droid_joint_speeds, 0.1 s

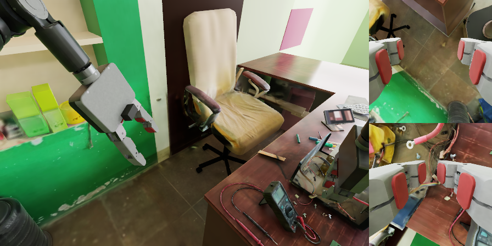R joints -34 65 -135 112 49 -132 -4, 425 -487 73, 16 -21 -96, -82 51 -25, 26. L joints -57 100 107 -48 -38 -93 -72, 501 125 216, 18 -33 -93, -93 24 -27, 106. Torso joints 35. Base. Camera 73 2 607, 82 0 -58, 0 -100 0

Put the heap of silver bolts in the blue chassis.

[0.04, 0.16, 0.07, -0.10, 0.02, -0.11, 0.49, 0.53, 0.00, 0.00, 0.00, 0.00, 0.00, 0.00, 0.00, 0.00, 0.000, 0.000, 0.000, 0.00]
